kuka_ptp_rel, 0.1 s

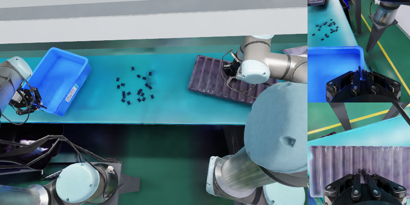R joints 78 -84 127 -133 -90 4, 451 -263 68, 0 0 -100, 27 96 0, 12. L joints 124 -83 118 -110 -104 -32, 296 583 101, -7 -34 -94, -93 36 -6, 5. Camera 2 3 867, 38 10 -92, 4 -99 -9

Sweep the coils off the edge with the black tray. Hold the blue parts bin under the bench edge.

R: GRIP(0.1)
L: PTP_REL {A1 0.01, A2 -0.08, A3 0.09, A4 0.00, A5 0.00, A6 0.01}
L: GRIP(0.3)
